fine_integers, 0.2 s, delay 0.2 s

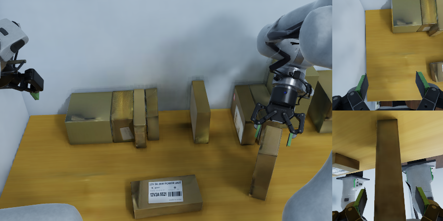R 390 -301 150, -68 32 -66, -44 -90 1, 87. L 350 367 381, 46 0 -89, 2 -100 1, 88. Camera -330 53 892, 77 -4 -64, -6 -100 0
39047,-30122,14974,-26432,6096,11915,8738,34997,36657,38140,30450,281,7480,8758

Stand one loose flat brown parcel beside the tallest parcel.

39334,-30126,13988,-26453,6051,11859,8760,34998,36656,38146,30450,278,7482,8760
